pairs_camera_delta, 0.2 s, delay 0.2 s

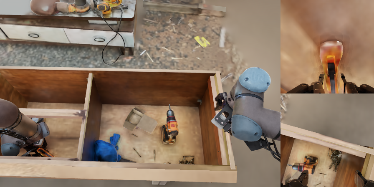R 316 105 923, -1 47 88, 24 86 -45, 87. L -556 345 1379, 38 60 70, 58 -75 32, 33. Camera 1408, 0 -46 -89

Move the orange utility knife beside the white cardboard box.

R: position x=+0 y=+0 z=+0 grip=+1 | L: position x=+35 y=-11 z=-8 rotation rx=+4.9 ry=+9.7 rz=+0.6 grip=-33
